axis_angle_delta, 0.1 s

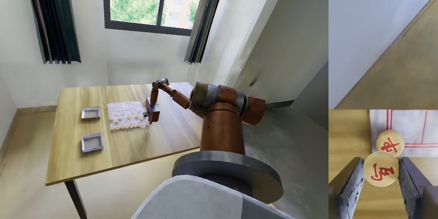R 484 -756 45, 0 0 -100, 74 -67 0, 22. L 611 471 -73, 65 2 -76, 2 -100 -1, 84. Base. Head -62 45. Camera 140 -46 778, 27 -74 -61, -87 -46 17

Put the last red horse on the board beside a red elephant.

right position: 2.1 1.7 -0.3; rotation: 0.05 -0.80 0.60 0.7; gripper: 1.3
left position: 0.0 0.0 0.0; rotation: -0.82 -0.48 0.31 0.1; gripper: 8.3
base: 0.0 0.0 0.2
